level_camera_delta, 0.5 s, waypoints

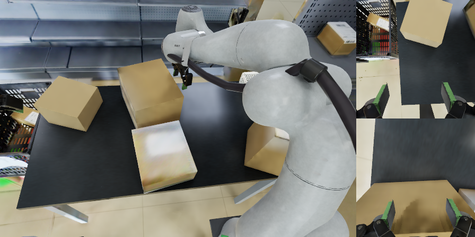R 79 693 671, 0 100 -2, 43 -2 -90, 88. L -441 504 335, -7 91 41, 99 2 12, 88. Camera 862, 8 83 55, 99 -10 0

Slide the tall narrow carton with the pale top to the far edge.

R469516476502505500500 L494540596486509505500
